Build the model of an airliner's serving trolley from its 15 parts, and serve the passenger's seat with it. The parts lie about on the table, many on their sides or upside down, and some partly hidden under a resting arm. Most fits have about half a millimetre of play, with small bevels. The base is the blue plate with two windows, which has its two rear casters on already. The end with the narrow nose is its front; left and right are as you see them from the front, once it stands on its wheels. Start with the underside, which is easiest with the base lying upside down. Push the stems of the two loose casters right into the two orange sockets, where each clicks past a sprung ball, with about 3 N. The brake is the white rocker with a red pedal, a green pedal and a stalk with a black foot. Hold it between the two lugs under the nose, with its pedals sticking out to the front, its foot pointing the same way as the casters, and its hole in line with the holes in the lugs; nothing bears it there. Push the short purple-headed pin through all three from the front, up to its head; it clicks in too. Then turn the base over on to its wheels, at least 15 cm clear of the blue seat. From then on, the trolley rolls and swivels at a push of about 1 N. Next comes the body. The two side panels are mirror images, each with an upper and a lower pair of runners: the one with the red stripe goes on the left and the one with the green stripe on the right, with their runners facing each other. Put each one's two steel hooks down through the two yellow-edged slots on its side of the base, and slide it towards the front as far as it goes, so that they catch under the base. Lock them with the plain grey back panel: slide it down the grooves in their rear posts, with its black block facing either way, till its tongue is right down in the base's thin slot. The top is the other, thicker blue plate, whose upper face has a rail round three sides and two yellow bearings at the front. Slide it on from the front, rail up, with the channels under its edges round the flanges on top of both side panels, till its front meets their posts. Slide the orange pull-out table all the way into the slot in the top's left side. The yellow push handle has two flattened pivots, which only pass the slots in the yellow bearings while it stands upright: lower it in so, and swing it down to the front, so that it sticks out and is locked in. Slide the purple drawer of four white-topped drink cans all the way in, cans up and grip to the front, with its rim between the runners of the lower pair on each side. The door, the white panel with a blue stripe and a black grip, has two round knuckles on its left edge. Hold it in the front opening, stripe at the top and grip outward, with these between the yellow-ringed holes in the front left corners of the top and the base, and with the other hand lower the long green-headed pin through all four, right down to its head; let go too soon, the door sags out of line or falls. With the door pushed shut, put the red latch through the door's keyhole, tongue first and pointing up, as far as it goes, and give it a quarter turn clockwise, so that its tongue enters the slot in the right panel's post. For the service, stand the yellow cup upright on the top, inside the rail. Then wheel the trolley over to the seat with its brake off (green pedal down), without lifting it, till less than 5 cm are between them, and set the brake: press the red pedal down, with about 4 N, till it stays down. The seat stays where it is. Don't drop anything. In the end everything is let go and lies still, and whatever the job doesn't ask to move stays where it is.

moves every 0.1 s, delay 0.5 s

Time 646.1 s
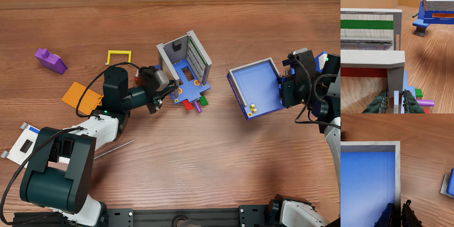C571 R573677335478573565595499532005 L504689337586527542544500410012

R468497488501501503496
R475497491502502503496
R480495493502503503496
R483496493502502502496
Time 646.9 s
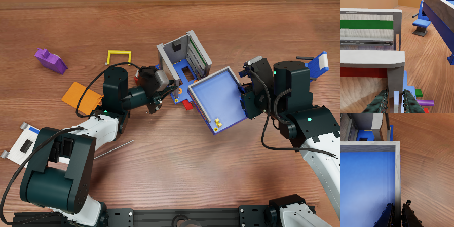C571 R546674328468573561589500546005 L504689337586527542544500410012

R492496505502501502496
R492494505502501502496
R491491507503501503496
R492487506504501503496
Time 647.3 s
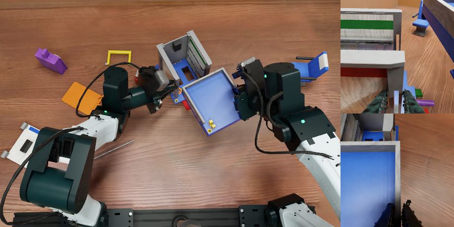C571 R543674327468573561589500546005 L504689337586527542544500410012

R493484505505501503496
R493484503505500503496
R494485503505500503496
R494485502505500503496
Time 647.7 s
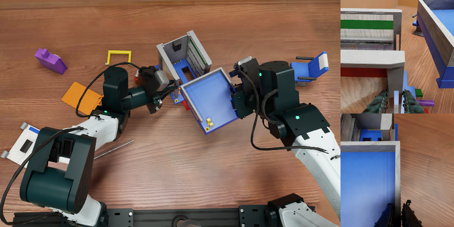C571 R542677329470574560589500545005 L504689337586527542544500410012

R494485502505500503496
R495487501504501502496
R497489501503501502496
R499491500503501501496
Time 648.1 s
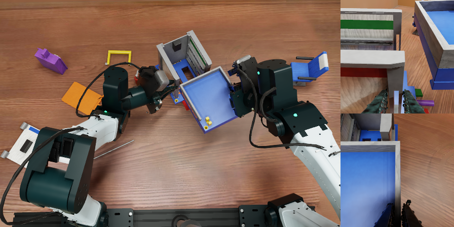C571 R541677329470574560589501545005 L504689337586527542544500410012

R501493500
R501496499
hold
hold
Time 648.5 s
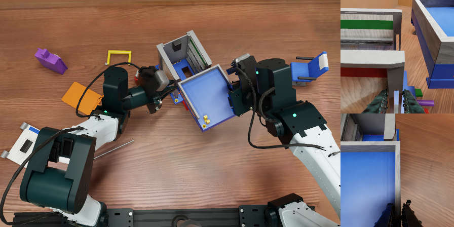C571 R540675330468573561589501545005 L504689337586527542544500410012

hold
hold
hold
hold
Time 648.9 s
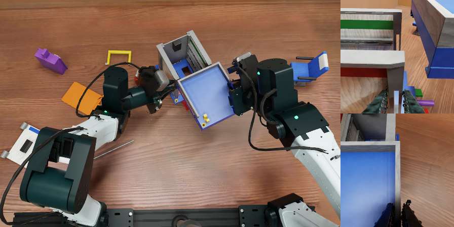C571 R540673330468571563590501544005 L504689337586527542544500410012

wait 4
R498501502
R496501504
R495501505
R496501507
R496501509
R497501509
R497500508
R498500506
R498500506
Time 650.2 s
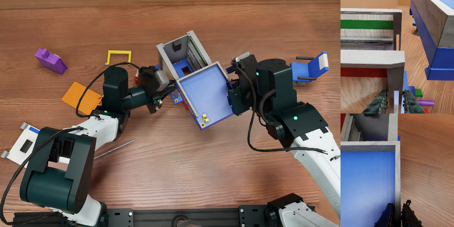C571 R539673330468570564589500545005 L504689337586527542544500410012

R498501505
R498501505
R499501504
R499500503
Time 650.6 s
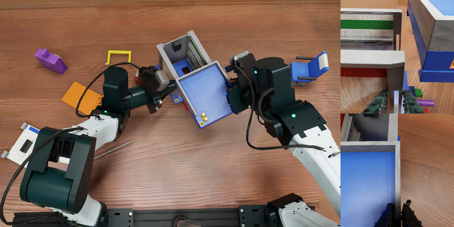C571 R538673331468570563589500545005 L504689337586527542544500410012

hold
hold
hold
hold
hold
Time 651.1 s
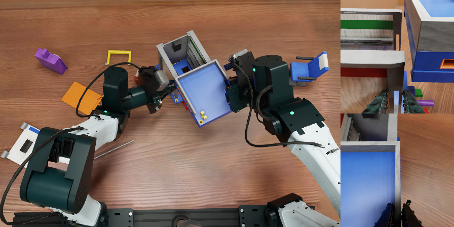C571 R538673332468571563589500545005 L504689337586527542544500410012

hold
R500500501
R499500501
R499500502
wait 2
R499500502
R499500502
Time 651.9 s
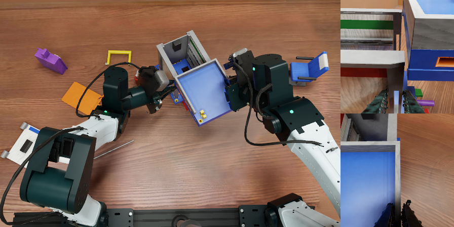C571 R538673333468571563590501545005 L504689337586527542544500410012

R499500502
hold
R499501502
R499500502
hold
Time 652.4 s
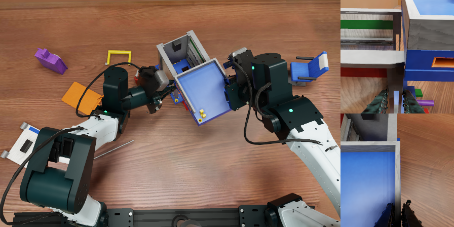C571 R538673333468571563590500545005 L504689337586527542544500410012

hold
hold
hold
hold
hold
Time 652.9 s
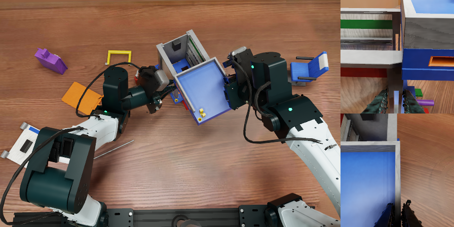C571 R537673334468571563590500545005 L504689337586527543544500410012

R500501500
R499501501
R499501501
R499501502
R499501502
R499501503
R499501502
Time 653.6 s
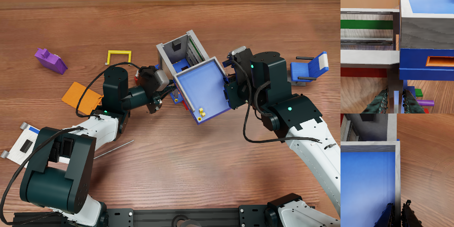C571 R537673334468571563590500545005 L504689337586527543544500410012

hold
hold
hold
hold
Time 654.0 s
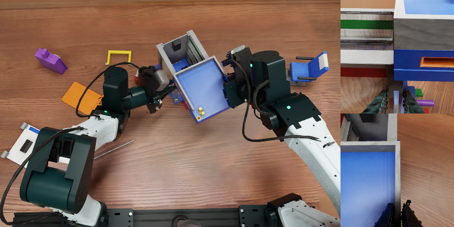C571 R537673335468571563589501545005 L504689337586527543544500410012

R500500502499500499507
R499500503
R499500503
R499500502
R499500502
R499500503
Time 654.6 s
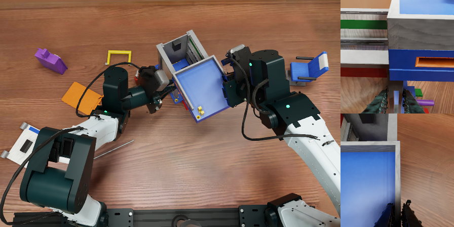C571 R536673335468571563590501545005 L504689337586527543544500410012

R499500503
R499500503
R499499503
R499499503
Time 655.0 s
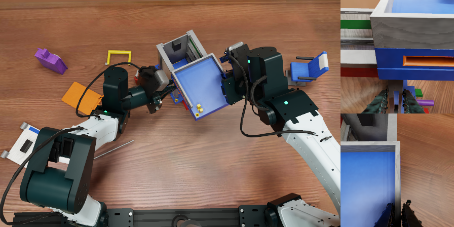C571 R536673337468571563589500545005 L504689337586527543544500410012

R499499503
R499499503
R499499503
R499499503
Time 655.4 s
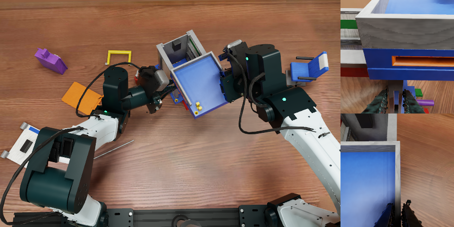C571 R535673338468571563589500545005 L504689337586527543544500410012

R500499502
hold
hold
hold
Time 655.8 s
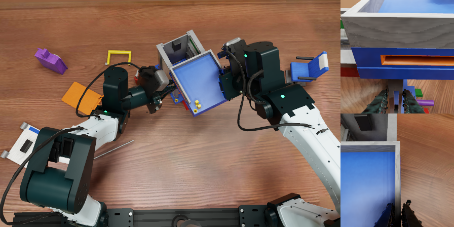C571 R535673340468571563589500545005 L504689337586527543544500410012

hold
hold
hold
R500499502
